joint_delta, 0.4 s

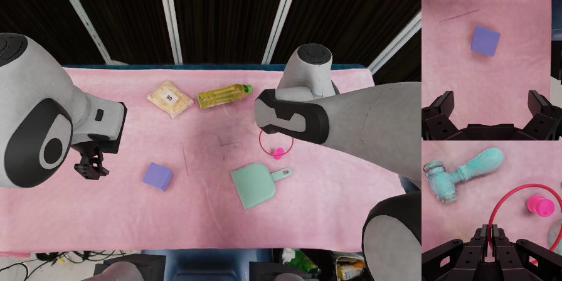R joints -5 15 9 -131 -7 145 56, 530 -208 104, 0 -2 -100, -100 1 0, 5. L joints -1 -40 -1 -154 -1 112 44, 324 240 302, -4 -1 -100, -100 0 4, 85. Camera 159 -7 846, 36 2 -93, 6 -100 0

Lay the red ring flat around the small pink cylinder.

R477489503479527512448495
